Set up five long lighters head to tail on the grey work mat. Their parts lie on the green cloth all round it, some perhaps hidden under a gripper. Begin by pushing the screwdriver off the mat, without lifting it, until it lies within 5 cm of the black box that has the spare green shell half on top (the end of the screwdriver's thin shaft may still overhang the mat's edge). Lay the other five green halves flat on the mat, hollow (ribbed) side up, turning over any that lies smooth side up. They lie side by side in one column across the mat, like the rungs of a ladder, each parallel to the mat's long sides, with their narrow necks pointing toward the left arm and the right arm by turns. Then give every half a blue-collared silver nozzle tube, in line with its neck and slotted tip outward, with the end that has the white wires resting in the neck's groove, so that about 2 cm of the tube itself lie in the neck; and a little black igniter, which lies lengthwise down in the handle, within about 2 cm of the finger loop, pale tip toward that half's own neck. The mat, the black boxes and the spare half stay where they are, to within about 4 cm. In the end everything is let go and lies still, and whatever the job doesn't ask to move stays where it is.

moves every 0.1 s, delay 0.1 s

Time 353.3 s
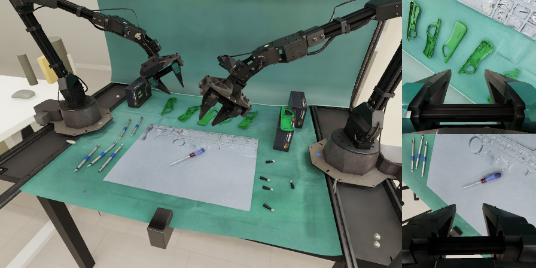C535 R501589394445583507583554510040 L476592452542591504409542498050

R468521490483537477500 L522533531506537532500
R467523491487539477500 L520530528502530526500
R467524492490541476500 L517527525499524520500
R465525491495540477500 L508524516499513511500
R465527490498539478500 L501522508499504503500
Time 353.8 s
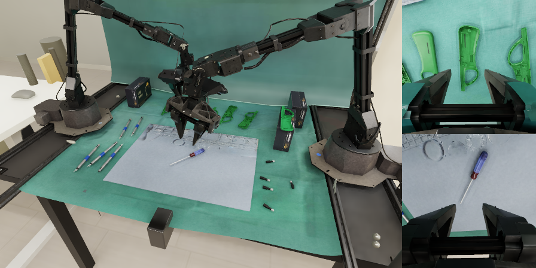C535 R488604390486599506581515443040 L484609463501600500412501547050

R471521491500530483500 L500510505
R477515493502521489500 L499501504
R490505499502511496500 L499495504
R503500504501504499500 L498495503
R503491504 L498495503
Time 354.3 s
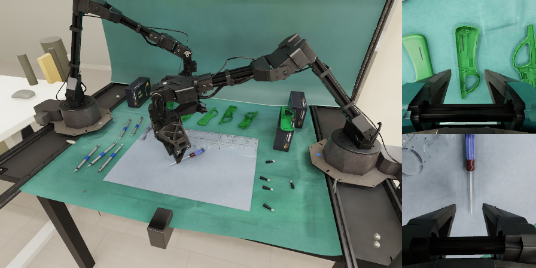C535 R479617388512599506556499417040 L484615463500600500413500549050

R502489503 L499494503
R500485503 L500494502
R499483503500501503500 L500494500
R499483503500500503500 L501495500
R499482503500501503500 L500497500
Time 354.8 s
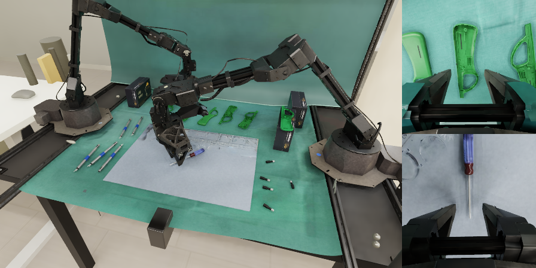C535 R480619388513599506556498417040 L484614464500600500413500549050

R499484502
R499489501
R500495501
hold
hold
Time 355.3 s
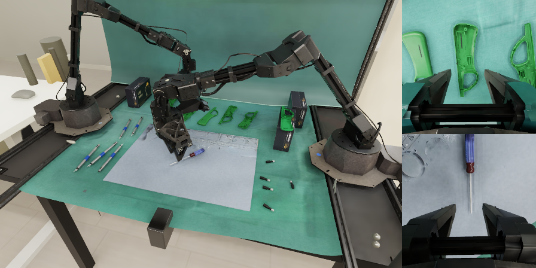C535 R480615388510599506556499417040 L484613464500600500413500549050

hold
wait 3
R504506502501499500476
R508512504501498500476
R509514504501497501487
R510513505
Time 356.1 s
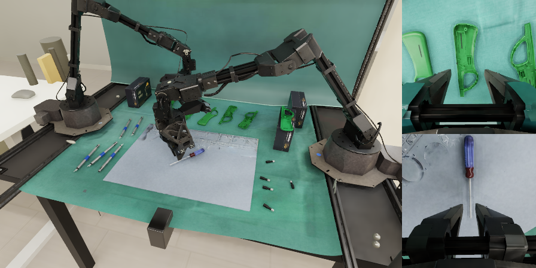C535 R482617389510599507556500417017 L484613464500600500413500549050

R509511505
R508510504
R507508504
R506506504
R504504503
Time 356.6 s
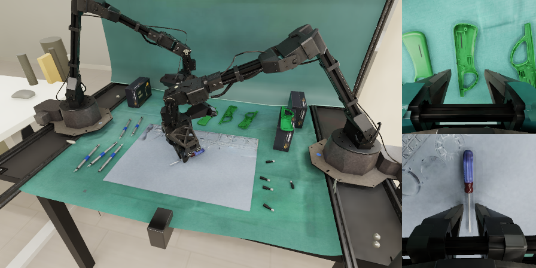C535 R485621391510599508556501417017 L484613464500600500413501549050

R501502501
R500502501
hold
hold
hold
hold
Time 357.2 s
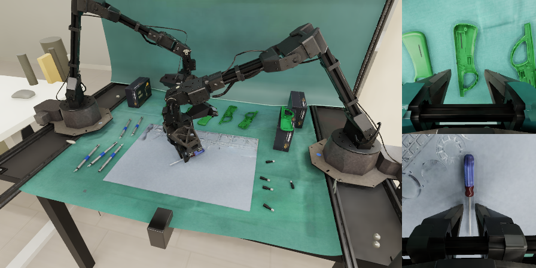C535 R486622392509599508557501418017 L484613464500600500413500549050

R501502499
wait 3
R500502499
R500501500
hold
hold
R503501501499500499491
R505501503499500498491
R510501507
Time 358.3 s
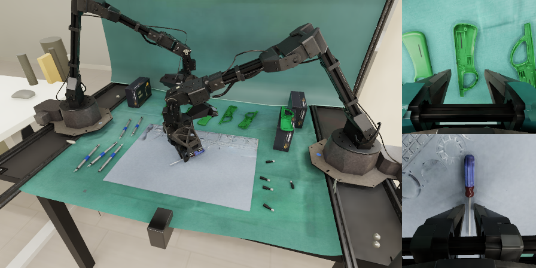C535 R486622392510599507558500418009 L484613464500600500413500549050

R513501510
R516499513
R520499516
R525500520500503500500
R528500522500505500500
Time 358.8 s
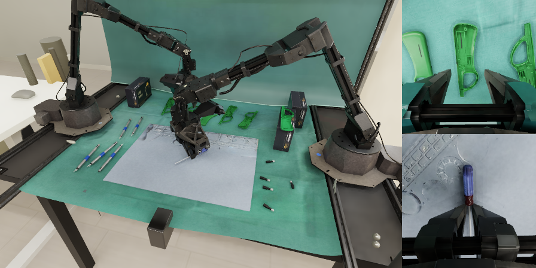C535 R493622396511599507558499418006 L484613464500600500413500549050

R529499524500508500500
R530499524500509500500
R531499523501511500500
R531499522501513500500
R531500521500514500500
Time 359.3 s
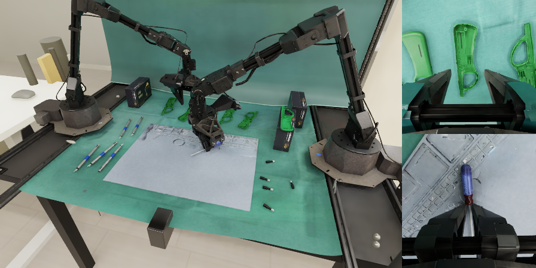C535 R506622405511599506548500412006 L484613464500600500413500549050

R530500520500515500500
R531501519500516500500
R530500519500516500500
R531501518500515500500
R532501518500514499500
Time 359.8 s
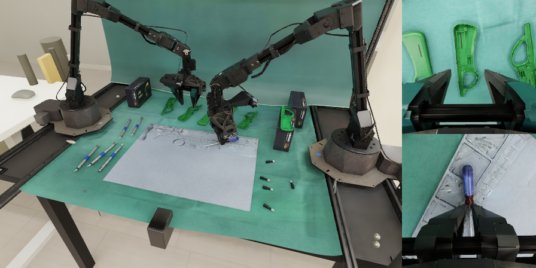C535 R519622413512599504528500404006 L484613464500600500413500549050

R533502517500513499500
R533503517500512499500
R533503516500510499500
R532503515500508500500
R531503513499505500500 L501509498
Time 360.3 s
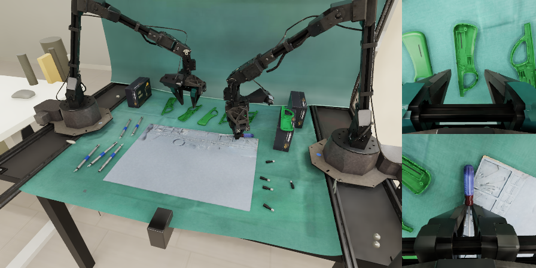C535 R532622421512599502512501401006 L484613464500600500413500549050

R529503512499503499500 L502518496501499501500
R526504509 L501523494
R524504507 L500525492
R520504505 L500523492
R517503504 L499521493
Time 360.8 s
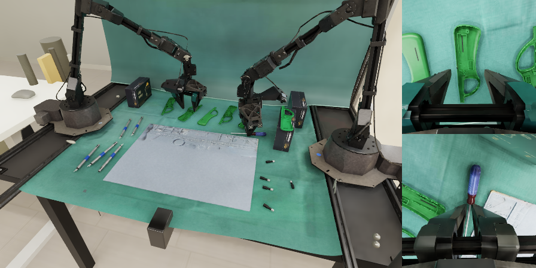C535 R543622425512599501508500400006 L485619464501600501412501548050

R511503502 L498515495
R506504500 L499510495
R503503499 L499507495
R503504498 L498507496
R503503499 L498506496
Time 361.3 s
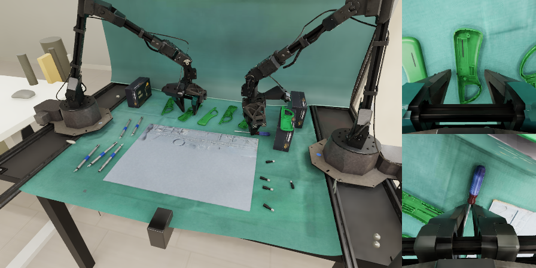C535 R546622427512599501508500400006 L485622464501600501412501548050

R503504498 L499505495
R503504499 L499505496
R502502499 L499503498
R501502499
R501502500
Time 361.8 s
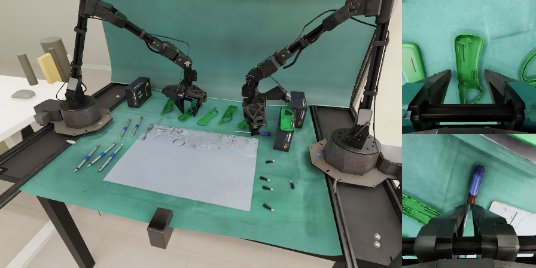C535 R547622426512599501508500400006 L484623463500600501412499548050

R501502500
hold
hold
hold
R500500500500500500540 L500501500500499500471
R499500501500500501540 L500500500500499500471
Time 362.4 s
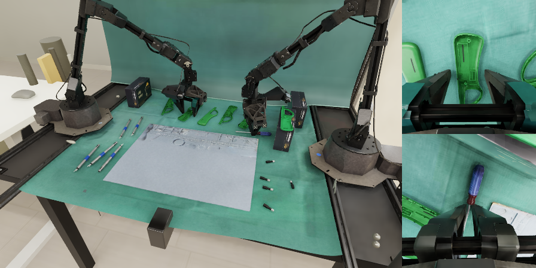C535 R547623426513599501508500400013 L484623463499600501412499548044

R499500500500500501531 L500500500500500500484
R500500500500500500512 L500499500500500500492
L500500500500500500492
L500500499500500500492
hold
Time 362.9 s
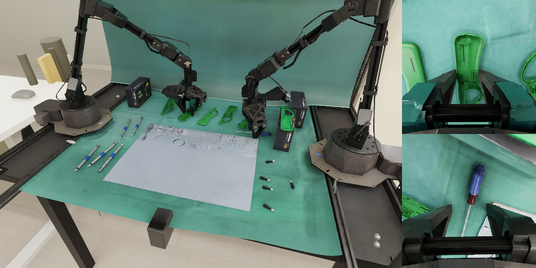C535 R547623426513599501508500400051 L484623463499600501412499547031

hold
R498494500501500501500
R497490501
R495485501
R493482501502499502500
R488480504501497503500 L501490500500500499490
R484479506501496503500 L502480500500500498490
R476477510500490503500 L502473488500499498490
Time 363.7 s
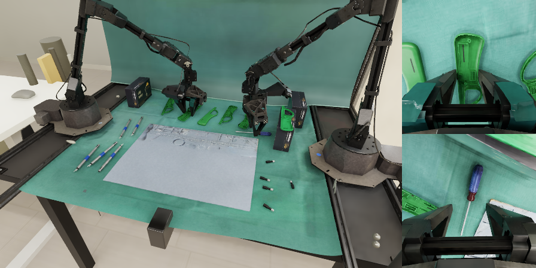C535 R547619427514599500509499400051 L484623463499600501412499547031

R470476512499485503500 L504467477500497497490
R462478515499479503500 L504469453500487497490
R457481517498475504500 L503472435500477498490
R453483519498473504500 L502478424500468498490
R452485520498472505500 L500484420500462499490
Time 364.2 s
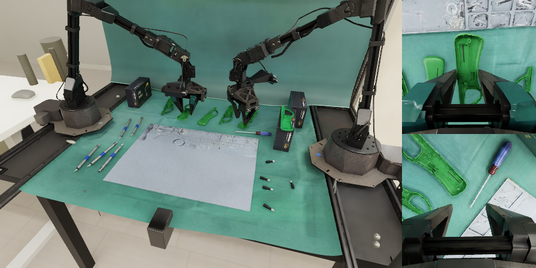C535 R534611433510599500537496407051 L483613445499600501403499525031

R451487521499471506500 L501486422500457498490
R450488521499471506500 L503488423500454498490
R450490521500473506500 L503490423500452498490
R451491520500475506500 L503494424500452498490
R457493518501479505500 L502495422499453498490
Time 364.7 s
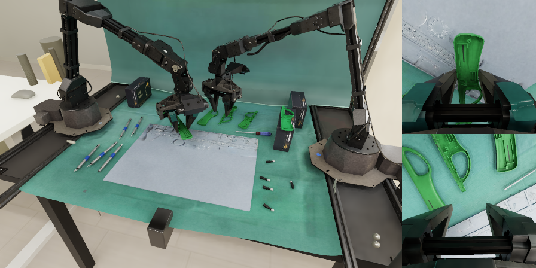C535 R516609443505600499573495432051 L482610410498600502412499452031

R460493515501483505500 L502496420499454498490
R467494512501488505500 L503499422499459499490
R471494509502490504500 L503500424499464499490
R481505505502494504500 L504500438499474498490
R488517501502497503500 L504499450499482498490
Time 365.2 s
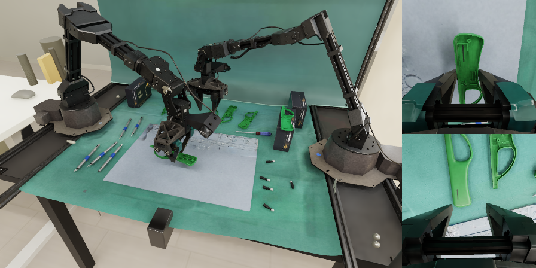C535 R505611450503600498586497449051 L481611377498600502463501407031

R491511500502498503500 L505507473499491498490
R494503498 L505516490499497498490
R495495497 L506511498
R495494498 L505504500
R495495497 L503500501
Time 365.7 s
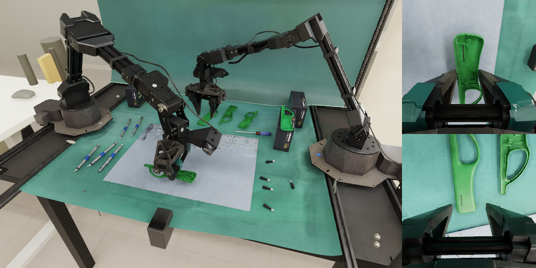C535 R503616450501600499586498450051 L480616367498600501473500404031

R494493498 L503498501
R495493498 L503498501
R497494499 L504497501
R498493501 L503498501
R498494501 L503497501
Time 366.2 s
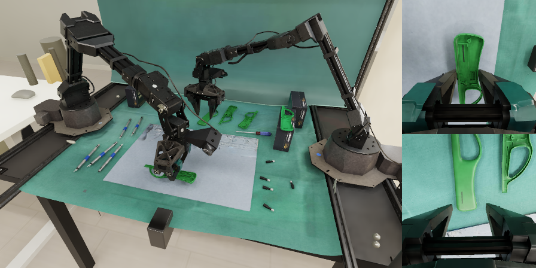C535 R502616449501600499587499451051 L480616367499600501473500404031

R498495501 L502498501
R499497501 L502498500
R499497501 L502498501
L502498500
L502498500
